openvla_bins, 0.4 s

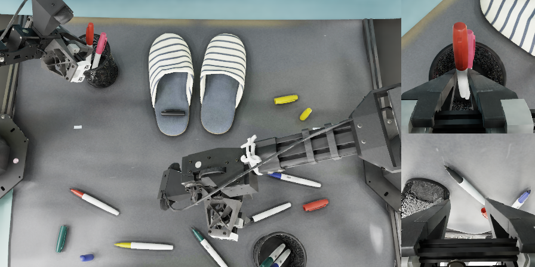R 90 149 713, 48 43 77, 18 -90 39, 40. L -245 -182 762, 47 -21 85, 69 70 -21, 10. Camera 784, -1 -28 -96

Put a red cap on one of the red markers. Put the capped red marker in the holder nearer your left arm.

128 128 128 128 128 128 157 128 128 128 128 128 129 0
